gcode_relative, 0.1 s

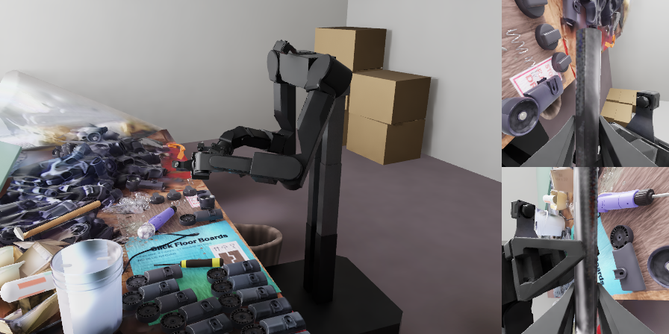R 501 -15 182, 68 59 -44, -20 -43 -88, 22. L 543 -25 183, -7 -89 -45, -18 -43 88, 23. Base. Camera 901 1606 796, -31 -89 -34, -94 33 0

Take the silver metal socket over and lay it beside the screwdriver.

T1 G91 G1 X0.0 Y0.0 Z0.0 A0.0 B0.1 C-0.1 S0.0
T2 G91 G1 X-0.4 Y-1.3 Z-0.4 A0.1 B0.0 C-0.3 S0.0
